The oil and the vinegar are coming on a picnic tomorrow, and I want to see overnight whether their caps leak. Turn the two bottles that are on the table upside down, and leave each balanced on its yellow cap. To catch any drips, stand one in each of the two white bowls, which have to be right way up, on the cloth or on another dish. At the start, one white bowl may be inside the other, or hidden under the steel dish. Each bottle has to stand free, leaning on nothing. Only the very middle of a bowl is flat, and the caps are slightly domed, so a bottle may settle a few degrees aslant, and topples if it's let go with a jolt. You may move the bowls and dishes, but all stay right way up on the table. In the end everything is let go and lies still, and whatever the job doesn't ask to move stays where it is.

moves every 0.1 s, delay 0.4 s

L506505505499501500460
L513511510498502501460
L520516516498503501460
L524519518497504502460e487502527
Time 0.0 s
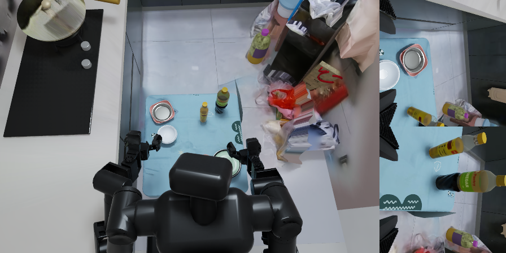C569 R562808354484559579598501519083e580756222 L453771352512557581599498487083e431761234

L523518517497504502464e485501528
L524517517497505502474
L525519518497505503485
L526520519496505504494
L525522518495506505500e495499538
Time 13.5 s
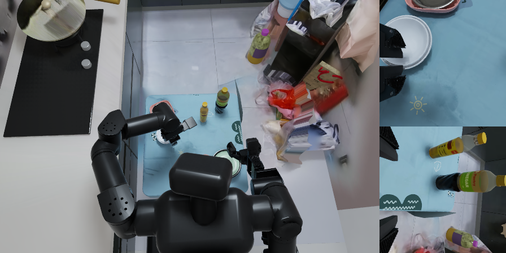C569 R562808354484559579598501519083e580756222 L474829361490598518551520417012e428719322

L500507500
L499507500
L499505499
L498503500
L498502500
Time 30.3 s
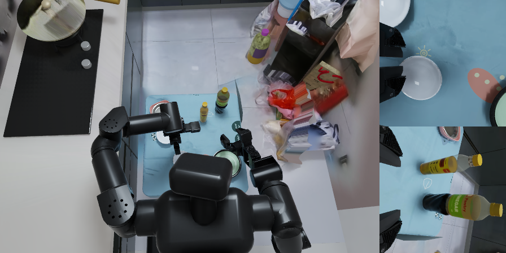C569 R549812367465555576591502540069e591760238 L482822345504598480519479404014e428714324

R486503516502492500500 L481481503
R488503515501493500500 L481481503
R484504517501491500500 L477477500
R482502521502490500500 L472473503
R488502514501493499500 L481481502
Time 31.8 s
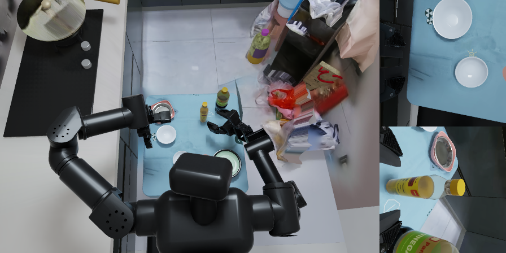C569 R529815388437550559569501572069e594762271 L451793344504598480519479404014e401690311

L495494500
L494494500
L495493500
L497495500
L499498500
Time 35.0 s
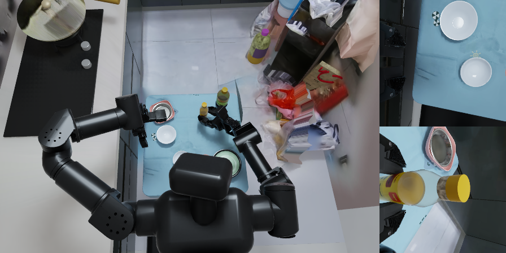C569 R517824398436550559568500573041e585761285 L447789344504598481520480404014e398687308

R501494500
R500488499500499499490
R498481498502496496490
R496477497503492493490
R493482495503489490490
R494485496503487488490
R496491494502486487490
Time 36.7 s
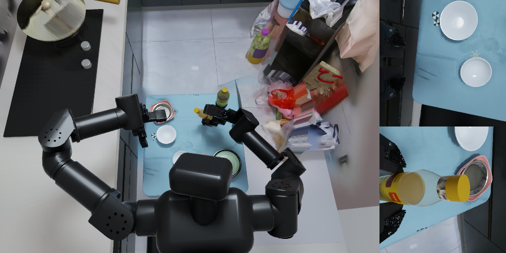C569 R520820392450579536524472593041e595751298 L447789344504598481520480404014e398687308

R506505492499491483490
R506506490498491483490
R506506490499491483490
R508506490499492483490
R508507488498492483490
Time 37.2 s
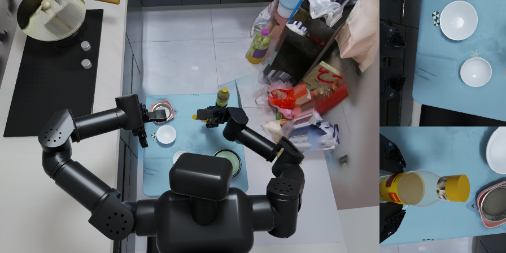C569 R524823388471591529499470595041e594745306 L447789344504598481520480404014e398687308

R508507488498492483490
R510508488499492482490
R510508487499492482490
R510509486498492482490
R510509485499492482490
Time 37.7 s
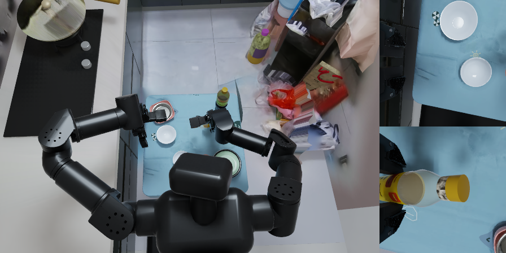C569 R529827382499597524474477594041e588741314 L447789344504598481520480404014e398687308

R511510485499492482490
R511513483498493483490
R511513486499494485490
R508510490499496490490
R505509493500497494490
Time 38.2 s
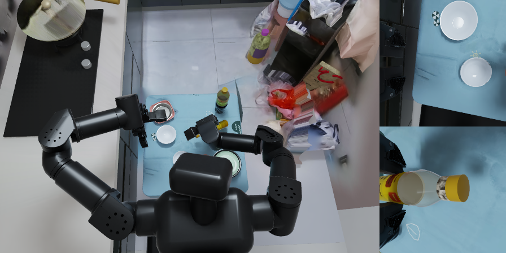C569 R535831374527593524456489589041e579739318 L447789344504598481520480404014e398687308

R504509496500498496490
R503510495499498496490
R502509495499499497490
R501507496
R500508497
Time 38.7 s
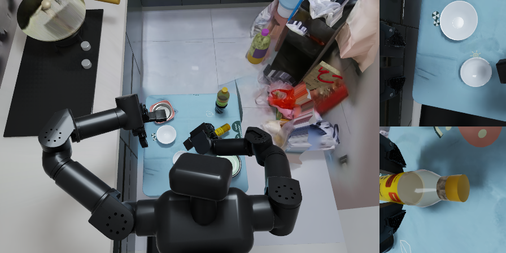C569 R538836370540588526449497586041e573740318 L447789344504598481520480404014e398687308

R500508499500499499490
R500509498
R500506498e499508493
R500503498500500500517e501506494
R500502498499501501517
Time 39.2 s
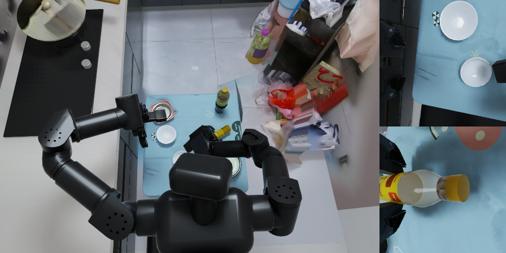C569 R539840369543586527447500585041e570742317 L447789344504598481520480404014e398687308

R501501499500501501515
R501501499500501500508
hold
R499501498
R500501498
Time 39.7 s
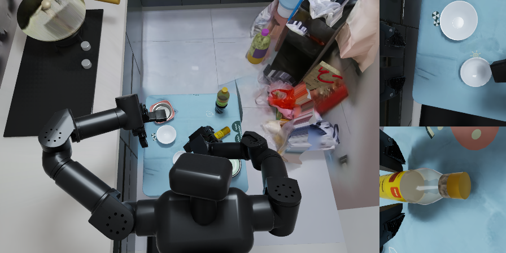C569 R539841369543586527447500585054e570744315 L447789344504598481520480404014e398687308

R500501498
R500501498
R500501498
R499501498
R499501498
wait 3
R499500499498499503512
R499500500497499506512
R500498502495500510509
R499497503493500513500
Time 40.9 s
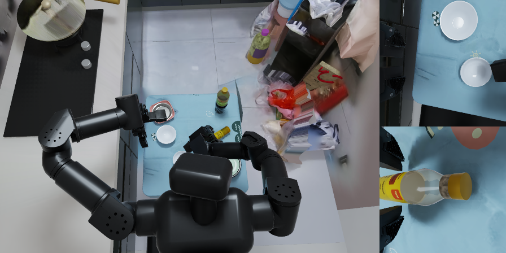C569 R539841369543586527447500585057e571744315 L447789344504598481520480404014e398687308

R499495505492500515500
R498495505492500516500
R497495505492500516500
R498495504492500516500
R499495504492500517500
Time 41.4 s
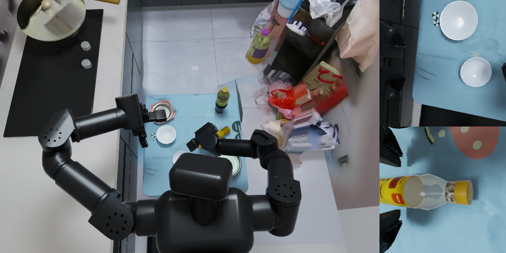C569 R539842367527595515446502584068e581741315 L447789344504598481520480404014e398687308

R501496504492500516500
R502497505492501515500
R501497504492501515500
R503497504492501515500
R504498504493501514500
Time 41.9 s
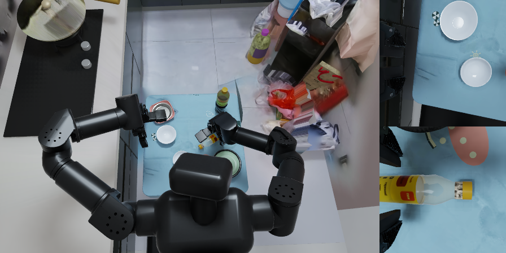C569 R538841367499600498445501583068e592738315 L447789344504598481520480404014e398687308

R504499505495501510500
R503499504496501507500
R500499503498501504500
R502499503
R500499502
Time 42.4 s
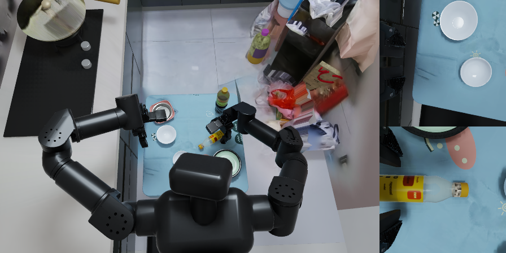C569 R538840367475595483445500583068e594737315 L447789344504598481520480404014e398687308

R499499502
R500499502
R500499502
R500499502
R500499502
R499498501
R499498501
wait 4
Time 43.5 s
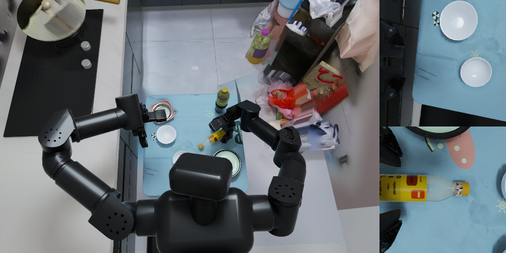C569 R538840368472594481445500584068e593737315 L447789344504598481520480404014e398687308

hold
R499503500
R498506499
R498507498
R498507497
R499508497
R499508497
R500505498500499500460
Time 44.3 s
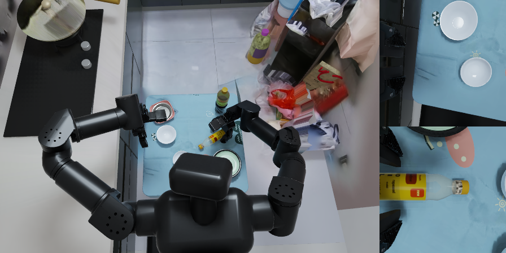C569 R537840368471594482446500584068e592737315 L447789344504598481520480404014e398687308

R500502499500499500460
R501501500500500500460
R500501500500500500460
R500501499500500499462
R500501499500500499461
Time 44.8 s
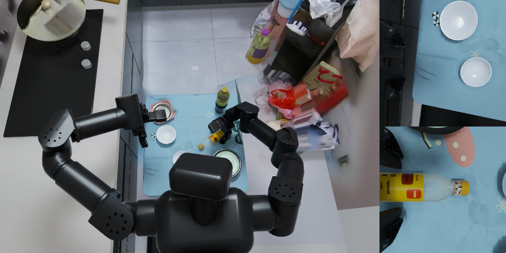C569 R536843367471594482445500584044e591738315 L447789344504598481520480404014e398687308

R500501499500499500461
hold
hold
hold
hold
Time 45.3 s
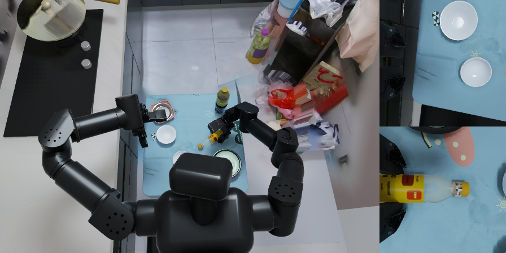C569 R536843367471594482445500584040e591738315 L447789344504598481520480404014e398687308

R500495501
R499488501501499500490
R492481504505495500490
R485478508509492500490
R476479510512488501490
R474483510514486502490
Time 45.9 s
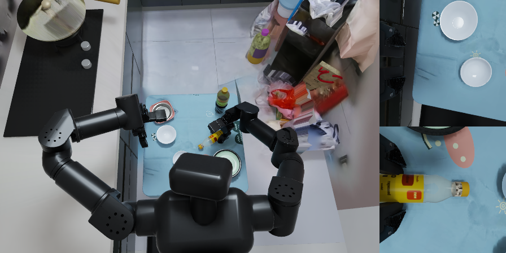C569 R536841366472594481445500583040e592737315 L447789344504598481520480404014e398687308

R474485510515486502490
R475486509514487501490
R475485508514487501490
R474484508515486501490
R475484507515486501490
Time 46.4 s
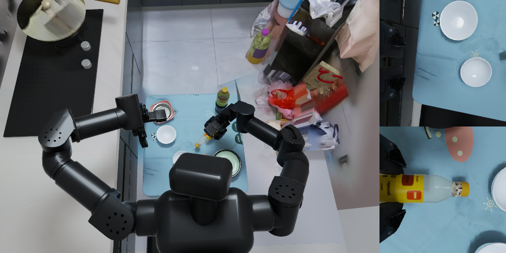C569 R527833371472596497430482569040e596735315 L447789344504598481520480404014e398687308

R475484507515487501490
R475484506515487501490
R475483505515487501490
R476482505515487501490
R476482505515488502490
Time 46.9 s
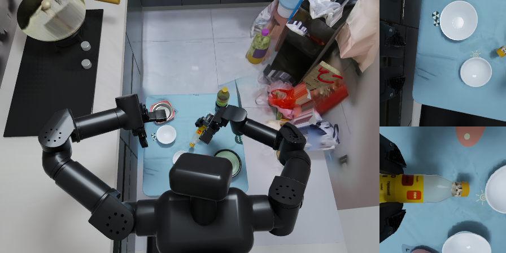C569 R515827375469594515417466544040e597733316 L447789344504598481520480404014e398687308

R476482504516488502490e501502498
R477482503516487501490
R476482501515488501490
R476481501515488501490
R476481501515488502490
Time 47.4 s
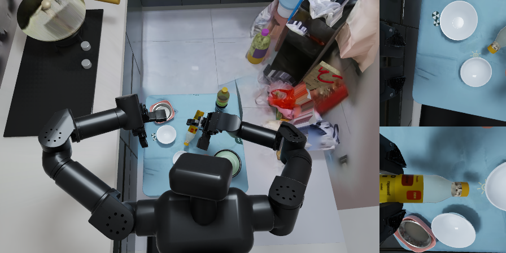C569 R504819377462587531412456516040e597732316 L447789344504598481520480404014e398687308

R476481501515487501490
R477482500515488501490
R476481499516488501490
R477483498516488501490
R477484497515488501490
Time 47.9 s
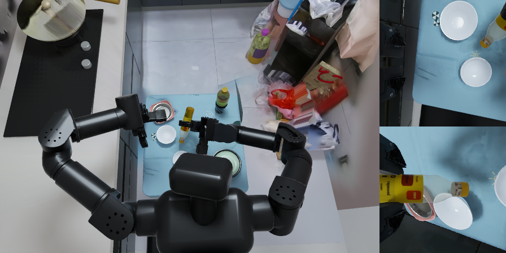C569 R493811378452576544413454484040e597732316 L447789344504598481520480404014e398687308

R478486497515488500490
R478487497516488500490
R479489497516488500490
R481492497515488499490
R482493496515488499490
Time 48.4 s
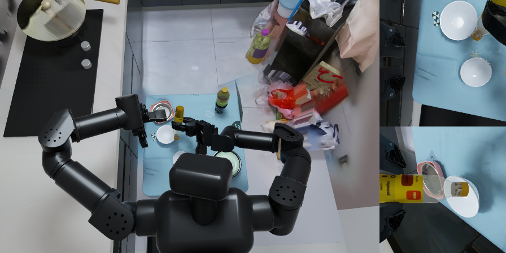C569 R481803377439559553421463451040e596732317 L447789344504598481520480404014e398687308

R482494496515489499490e493506500
R483498494515489498490
R485501493513490498490
R491501496509493499490
R493502497507494499490
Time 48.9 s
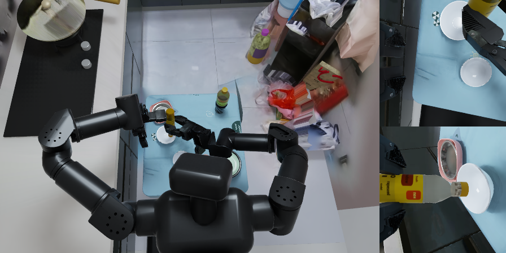C569 R471799375428545553435482426040e593733318 L447789344504598481520480404014e398687308

R493502496507494499490
R493502495507495499490
R494502496506496499490
R495501497504497499490
R495501497504496500490
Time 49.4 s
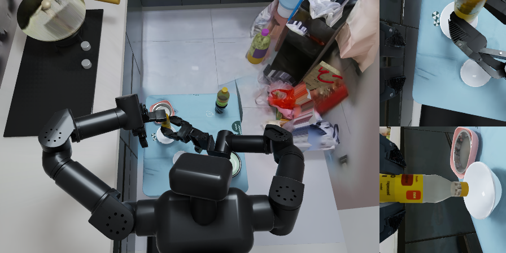C569 R467799372422538550445496417040e590735318 L447789344504598481520480404014e398687308

R494501497505495499490
R496502498504497499490
R497500499
R499498500
R499498500
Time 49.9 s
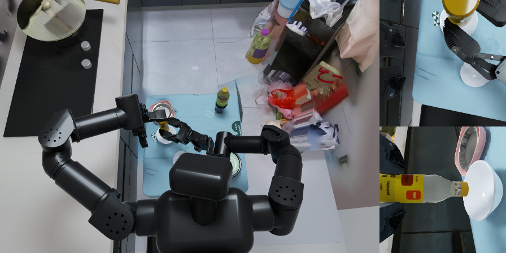C569 R464801370419534547452506412040e588735318 L447789344504598481520480404014e398687308

R499498500
R499498500
R499498500
R499498500
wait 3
R500508499
R500517498
R501522498
R502520498
R502516499
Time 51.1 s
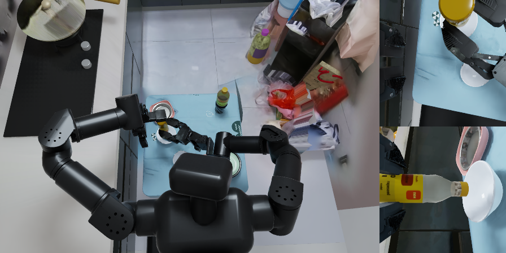C569 R463801370418533546453507412040e586736318 L447789344504598481520480404014e398687308

R501511499
R500509499
R500508500
R500508500
R500508500
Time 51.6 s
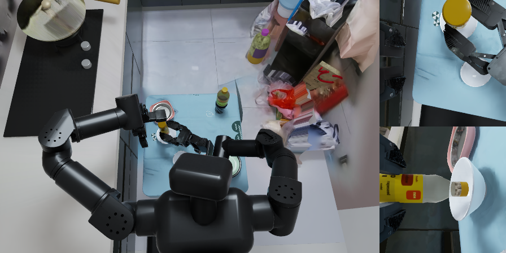C569 R464810369418533546453507412040e583741316 L447789344504598481520480404014e398687308

R500507499
R500508499
R500505500
R500502500
hold
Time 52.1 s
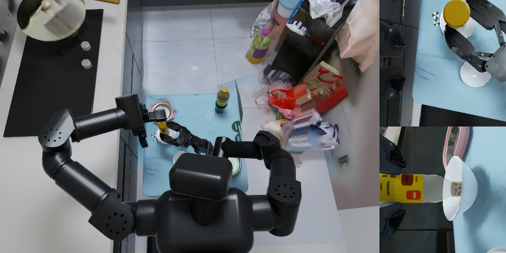C569 R464813369418533546453507412040e581742315 L447789344504598481520480404014e398687308

hold
R501502500
R500503500
R500503500
R501503499
R501503499
R501503499
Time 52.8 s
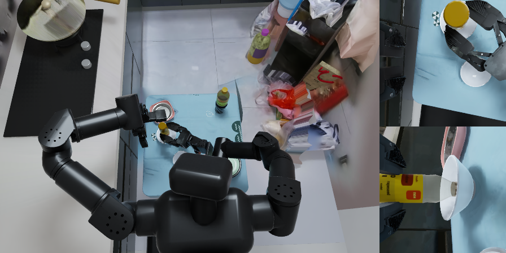C569 R464814369418533546453507412040e581743314 L447789344504598481520480404014e398687308

R501503499
R501503499
R501503499
R501502499
R501502499499500499515
R501502499499500499515
R501502499499500500513
R501500500500500500506
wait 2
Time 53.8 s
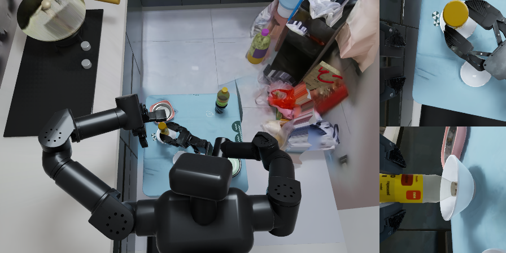C569 R463815369418533546453507412044e580743314 L447789344504598481520480404014e398687308

hold
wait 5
R505496497500500500524
R511492494500500501524
R519485488500500501519
R523480483500500500508
